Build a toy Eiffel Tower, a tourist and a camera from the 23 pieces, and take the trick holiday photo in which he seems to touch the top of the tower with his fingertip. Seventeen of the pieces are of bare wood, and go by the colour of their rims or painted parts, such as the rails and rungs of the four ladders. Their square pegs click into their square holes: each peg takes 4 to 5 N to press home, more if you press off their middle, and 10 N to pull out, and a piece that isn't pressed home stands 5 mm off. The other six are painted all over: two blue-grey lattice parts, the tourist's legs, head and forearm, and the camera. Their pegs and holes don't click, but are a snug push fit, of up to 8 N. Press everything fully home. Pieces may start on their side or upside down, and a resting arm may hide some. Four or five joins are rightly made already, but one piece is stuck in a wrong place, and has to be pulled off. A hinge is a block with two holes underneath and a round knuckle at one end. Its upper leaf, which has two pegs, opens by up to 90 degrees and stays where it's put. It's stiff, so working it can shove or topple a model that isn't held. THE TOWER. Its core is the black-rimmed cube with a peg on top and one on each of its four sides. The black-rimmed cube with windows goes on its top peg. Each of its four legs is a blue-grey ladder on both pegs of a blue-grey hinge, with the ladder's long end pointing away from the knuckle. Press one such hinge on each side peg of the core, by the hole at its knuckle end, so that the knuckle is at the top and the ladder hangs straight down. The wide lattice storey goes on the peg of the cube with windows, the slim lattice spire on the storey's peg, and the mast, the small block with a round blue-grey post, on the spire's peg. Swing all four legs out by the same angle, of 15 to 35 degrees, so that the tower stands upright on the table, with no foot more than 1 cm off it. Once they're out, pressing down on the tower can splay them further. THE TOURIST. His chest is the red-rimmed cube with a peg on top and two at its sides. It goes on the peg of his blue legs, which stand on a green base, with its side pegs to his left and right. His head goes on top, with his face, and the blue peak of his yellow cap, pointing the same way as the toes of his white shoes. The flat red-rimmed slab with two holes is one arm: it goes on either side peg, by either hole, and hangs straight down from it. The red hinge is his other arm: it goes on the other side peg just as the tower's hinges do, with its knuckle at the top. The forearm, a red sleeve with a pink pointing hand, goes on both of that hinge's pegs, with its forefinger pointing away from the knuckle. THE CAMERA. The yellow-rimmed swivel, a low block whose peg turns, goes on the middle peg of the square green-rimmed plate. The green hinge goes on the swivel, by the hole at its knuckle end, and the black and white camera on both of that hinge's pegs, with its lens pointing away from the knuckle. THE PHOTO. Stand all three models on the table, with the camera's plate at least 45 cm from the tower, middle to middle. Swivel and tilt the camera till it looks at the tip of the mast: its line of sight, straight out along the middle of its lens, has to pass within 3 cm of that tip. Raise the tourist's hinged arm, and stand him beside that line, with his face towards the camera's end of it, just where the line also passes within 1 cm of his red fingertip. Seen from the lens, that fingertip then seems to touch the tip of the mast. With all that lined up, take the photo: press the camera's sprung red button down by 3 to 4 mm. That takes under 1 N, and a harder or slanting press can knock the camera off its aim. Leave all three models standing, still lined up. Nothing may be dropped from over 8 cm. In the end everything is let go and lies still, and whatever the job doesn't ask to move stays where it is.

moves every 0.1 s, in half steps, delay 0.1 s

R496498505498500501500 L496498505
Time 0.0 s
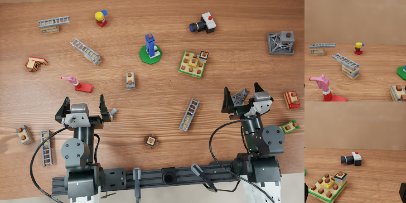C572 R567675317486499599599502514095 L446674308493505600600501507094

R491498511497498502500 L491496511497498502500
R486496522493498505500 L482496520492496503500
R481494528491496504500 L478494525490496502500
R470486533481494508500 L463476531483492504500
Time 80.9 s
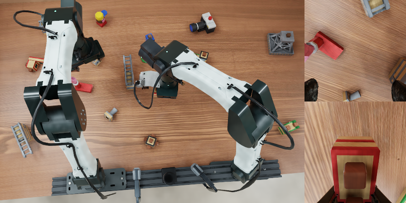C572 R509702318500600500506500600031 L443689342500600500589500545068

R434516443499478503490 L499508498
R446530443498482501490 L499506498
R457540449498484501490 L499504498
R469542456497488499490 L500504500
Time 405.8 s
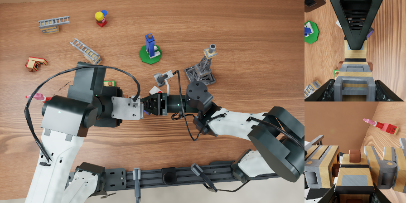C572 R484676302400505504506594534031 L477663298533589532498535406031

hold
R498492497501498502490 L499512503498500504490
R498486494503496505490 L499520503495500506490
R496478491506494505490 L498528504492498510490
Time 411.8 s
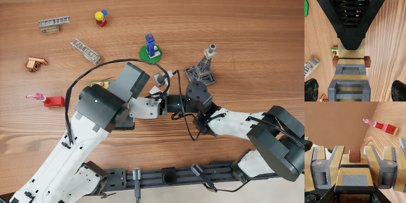C572 R484677303400505505506594534031 L478666298499595531498531405067

L500440493506502498500
L503436493508502497500
L503442493508500497500
R494490516500502500490 L503462498505500497500
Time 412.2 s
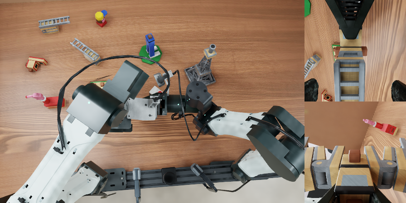C572 R484677303400505505506594534031 L478658295499595531497531405067

R488482532501504502490 L502478503505500497500
R483470556502506503490 L501488504
R479464575501510502490 L501490504
R485472583497512499490 L501490504
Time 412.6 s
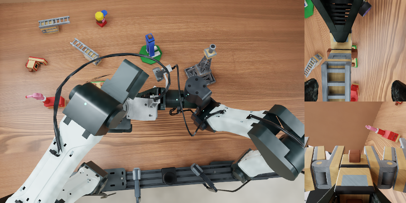C572 R482671311400503509506594534031 L478656295500595532498532405067

R490470584497514499490 L501490504
R495472581498514501490 L501490504
R501470582498516501490 L501490504
R505472584497516499490 L502490503
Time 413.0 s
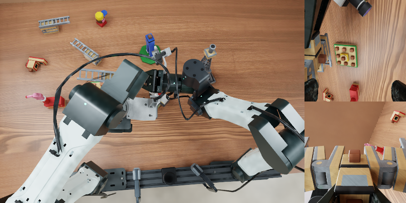C572 R481666322401503514508593535031 L478656295500595532498532405067

R509470586496518498490 L501494502
R516466586497520499490 L501496504502496499500
R522464584498522501490 L500498507501492497500
R525466585498522501490 L500498510499490496500
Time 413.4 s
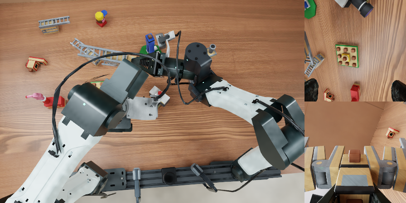C572 R484659334403503523511594534031 L478655296501594533498533406067

R533464579498522501490 L500498514499486496500
R540460575498522501490 L499498520498480494500
R543454570498524501490 L500498522498478494500
R531460552499518503490 L501498516499482496500
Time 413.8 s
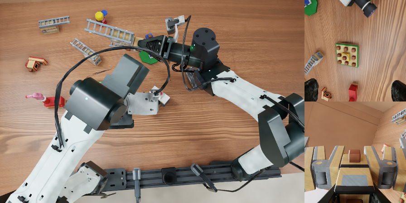C572 R490654345406504533515594531031 L478655298499595532506532405067

R539454546502518503490 L501498519498478494500
R551450545502520503490 L500498524497474492500
R563444549502524503490 L498500528496470491500
R574432544505526504490 L499502530496468491500
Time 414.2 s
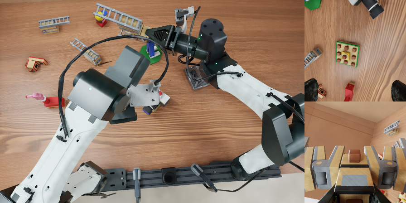C572 R498651353410506543519594527031 L478655303497595531519531407067

R580428535505526504490 L502502530496466488500
R578432529505524504490 L502502530496466488500
R581442519505524504490 L500504532496464488500
R586452511502522503490 L501504533496464488500
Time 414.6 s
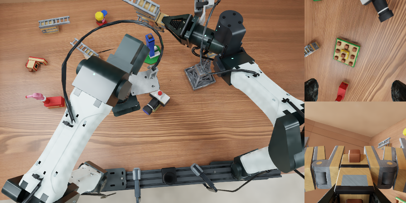C572 R510645357415506552522594525031 L478656307496596528533528410067

R581464505499522503490 L500504532496466488500
R581472495498520501490 L498506533496464488500
R580484486496518501490 L498506536496464488500
R578492483496516501490 L498506533498466490500
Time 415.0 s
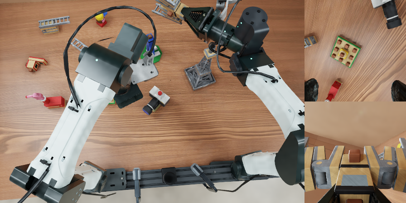C572 R523639358422504562524594523031 L477657312495596526549525416067

R578496475497514499490 L497508538496462488500
R578502468497512499490 L495510542496458488500
R554506472497508499490 L496508532498466490500
R537508472 L494512533498464490500
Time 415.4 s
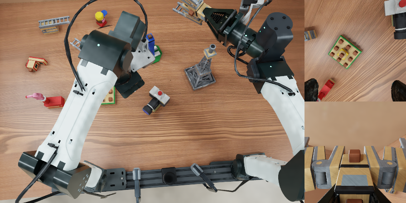C572 R537637355429504570526594521031 L476659318494597523564521426067

R530514470497500499490 L491512540498458487500
R522518475 L486516551496452488500
R510512483 L486520554496450488500
R500512490 L485522552496450488500
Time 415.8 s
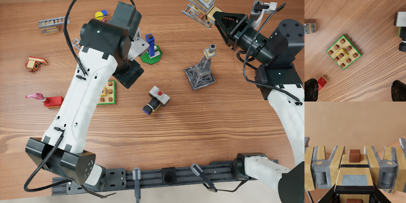C572 R541636352429504571526594521031 L474662326493598519581517443067

R499514491 L483522549498448487500
R500514493 L481522550498448487500
R500514493 L479524551498448487500
R500514493 L478526552496448488500
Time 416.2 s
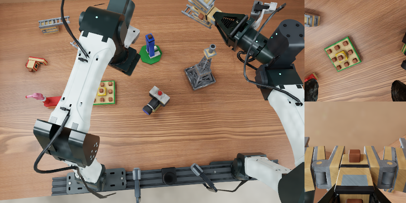C572 R541636352429504570526594521031 L471665333493598516592513463067

R500514493 L476528550496448488500
R500514493 L474532547496448488500
R500512493 L472532544496448488500
R499510496 L469532546498446490500
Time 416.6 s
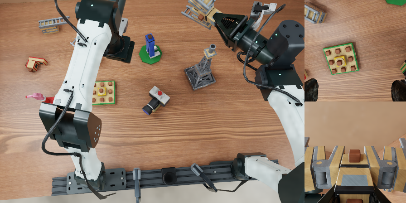C572 R541638352429505570526595520031 L466670341493599512599508487067

R501504497 L469534546498446490500
R502504499 L465536544498448490500
R502504499 L464538542498448490500
R502504499 L464540542498448490496
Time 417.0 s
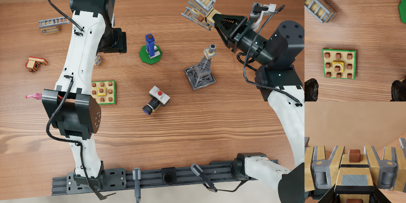C572 R541638351429505570526595520031 L460676348495600508599504516067

R501504497 L464540542496448491500
L460544540496448491500
L459546536496446491500
L456546531496446491500
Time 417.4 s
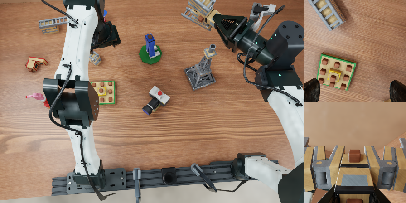C572 R541638351429505570526595520031 L454682354496600505592502538064

L455544534497446492500
L454546532497448492500
L453550530495448493500
L455550526495450493500
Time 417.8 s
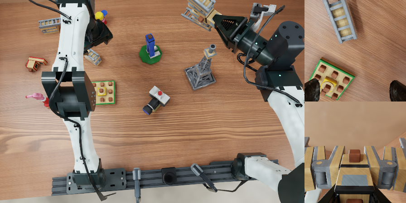C572 R541638351428505570526594520031 L447689358498600503580500561064

L462544522495456493500
L470534516497464495500
L479530512499474496500
L486530507499482496500
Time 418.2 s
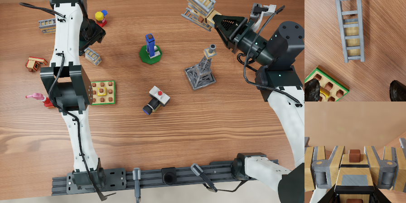C572 R541638351428505570526595520031 L441694361499600501567500574064

L490532502498486497500
L491538494493488497500
L492538491493490497500
L492538491493492497500
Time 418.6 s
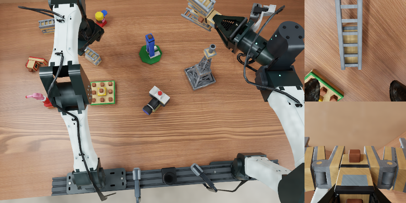C572 R541638351428505570526595520031 L441696363499600503563498577064

L493538490492494498500
L493536490493496497500
L494532492493496497500
L495528489493498497500
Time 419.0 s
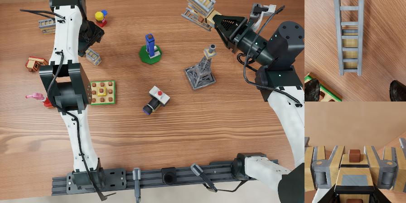C572 R541638351428505570526595520031 L440699363500600503562498578064

L493522490493498497500
L493522490493498497500
L493520490494498499500
L494520492494498499500
L495520489494498499500
L496520491494498499500
L496520491494498499500
L494516492494498499500
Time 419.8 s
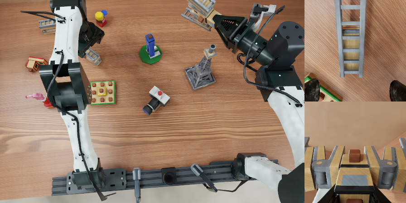C572 R541638351428505570526595520031 L440699363500600502562498578064

L494516492494498499500
L494516492494498499500
L494516492494498499500
L494516492494498499500
L497516492
L497516492
L500512493
L500510493
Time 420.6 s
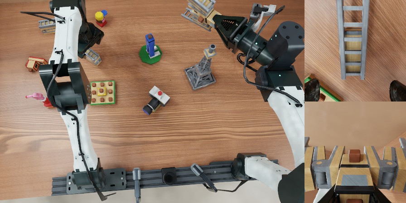C572 R541638351428505570526595520031 L440700363500600501562499579064

L499508496
L499508496
L499508496
L499506496
L499506496
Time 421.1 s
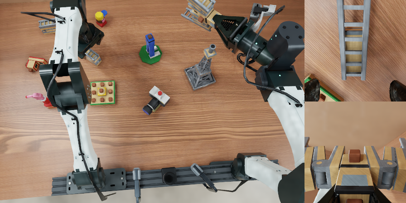C572 R541638351428505570526595520031 L440701362500600501562499579064

L499506496
L499506496
L499504496
hold
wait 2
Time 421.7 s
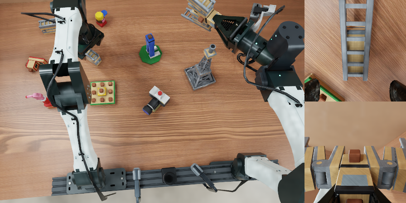C572 R541638351428505570526595520031 L440701362500600500562500579064

hold
L500514500
L503528501
L506534501
L510530500
L511518502
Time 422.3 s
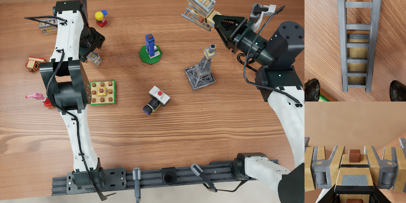C572 R541638351428505570526595520031 L440708361500600499561501579064

L511512502
L511508505
L511508505
L512506506502504499500
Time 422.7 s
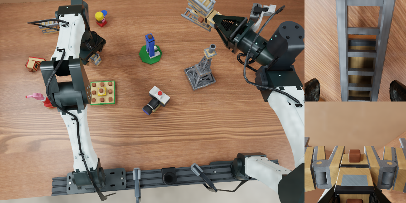C572 R541638351428505570526595520031 L440711361500600498561501580064

L512502506
L512504506
L513510505
L509510506
L508508504
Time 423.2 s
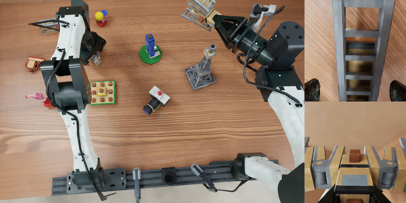C572 R541638351428505570526595520031 L440712361500600499561501580064

L508504504
L508504504
L509502506
L509502506
L509502506
L509502506
L509502506
L506500505
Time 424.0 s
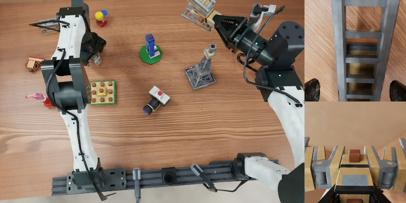C572 R541638351428505570526595520031 L440713361501600498561501580064

L503498505
L503498505
L503498505
L502498503
L502498503
L502498503
L502498503
L502496503
L502498503
L502496503
L502498503
L502496503503502501460
L502498503503502501460
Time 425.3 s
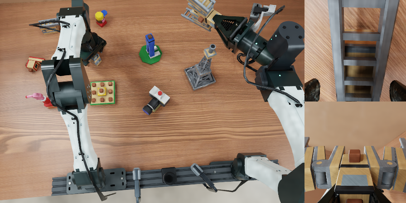C572 R541638351428505570526595520031 L440713362501600499561500580037

L503498501501502502474
L502498499501502502486
L502496499501502502486
L502498499501502502486
